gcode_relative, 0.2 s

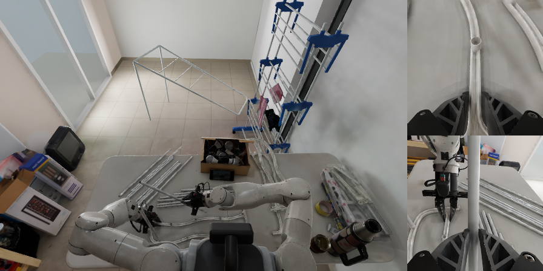R 320 187 211, 16 79 -59, 99 -10 14, 12. L 267 343 13, -1 -53 -85, -100 3 0, 14. Camera -107 80 1196, 68 1 -74, 3 -100 1

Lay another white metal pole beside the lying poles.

T1 G91 G1 X5.8 Y-7.6 Z-7.1 A-3.4 B-0.5 C-0.4 S0.0
T2 G91 G1 X0.0 Y0.0 Z0.0 A0.0 B0.0 C0.0 S0.0
